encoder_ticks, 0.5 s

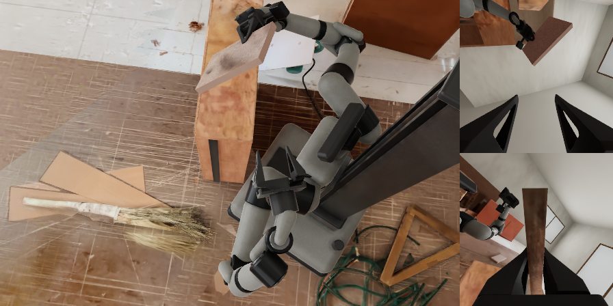R joints -23 60 1 -132 78 -24 -65, 335 -82 827, -28 88 37, 76 -3 65, 19. L joints -5 73 113 -119 29 -74 -54, 106 176 912, 69 -72 7, 72 69 2, 64. Camera 42 448 1743, 17 -25 -95, -83 -55 0
1787,2727,2059,549,2937,1780,1314,19,1990,2877,3332,695,2372,1211,1429,64

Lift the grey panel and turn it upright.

1680,2676,1968,548,3109,1925,1306,0,1990,2877,3332,695,2372,1211,1429,65
